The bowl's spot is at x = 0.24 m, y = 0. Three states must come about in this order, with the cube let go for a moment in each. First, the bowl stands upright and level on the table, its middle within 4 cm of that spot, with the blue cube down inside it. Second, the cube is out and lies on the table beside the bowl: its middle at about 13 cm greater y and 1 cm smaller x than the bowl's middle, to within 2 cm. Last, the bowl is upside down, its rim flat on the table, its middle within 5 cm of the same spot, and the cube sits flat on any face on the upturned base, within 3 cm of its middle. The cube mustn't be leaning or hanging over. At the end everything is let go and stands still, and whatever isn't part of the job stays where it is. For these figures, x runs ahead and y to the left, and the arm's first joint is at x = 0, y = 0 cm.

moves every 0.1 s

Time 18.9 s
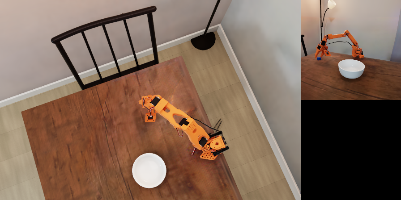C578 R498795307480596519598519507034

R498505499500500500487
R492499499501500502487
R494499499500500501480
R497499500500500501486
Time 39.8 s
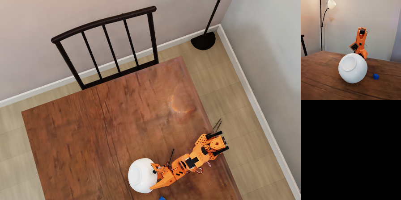C578 R500775222416496446542432440018

R516522501512496491500
R515523502512496491500
R515523501512496491500
R514524502513496492500
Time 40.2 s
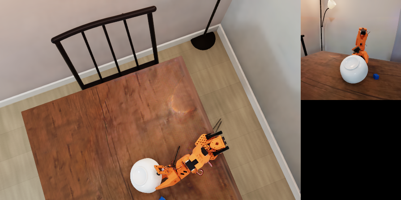C578 R507783221420514441539437433020

R513524502513496493505
R512524502512496492505
R511523503511496493505
R510522502511496495500
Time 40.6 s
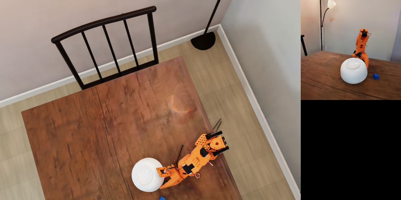C578 R511791221425528440538444426025

R511516506514496493500
R511507508516497492500
R511502509516497492500
R511501509516496493500
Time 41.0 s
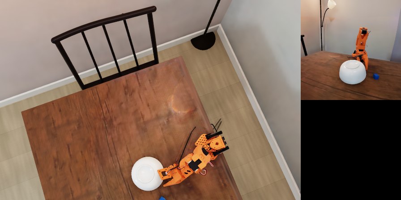C578 R515795224432548445536457418026

R512501510516495493500
R512502510516495492500
R513503510516495491500
R513503510516494491500
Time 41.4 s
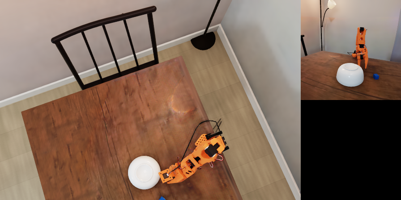C578 R519795227442566453539472412026

R505489498514491495500
R496475486511488498500
R491475479508487501506
R494487481510488499506
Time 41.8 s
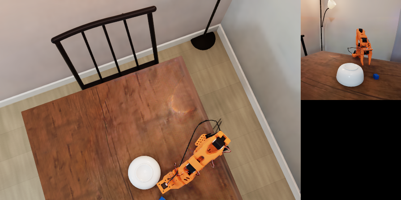C578 R518786221452576456554486417029

R498498490508493497505
R499503491507493497505
R500505490509491497500
R499505490509491498500
